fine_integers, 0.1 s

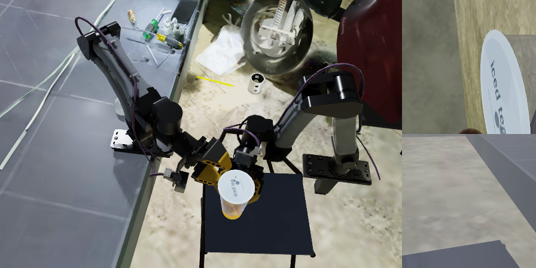R -191 20 291, -98 20 1, 20 98 2, 66. L -184 65 386, -50 -86 -14, 8 11 -99, 93. Camera -557 106 1116, 55 2 -84, 12 -99 5
-19115,2029,29108,-1451,-15604,-1765,6563,-18388,6477,38556,-5727,-20669,18114,9300

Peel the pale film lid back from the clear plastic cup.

-19026,1937,28618,-1651,-15710,-1569,2478,-18358,6358,39406,-5569,-20415,18316,9300
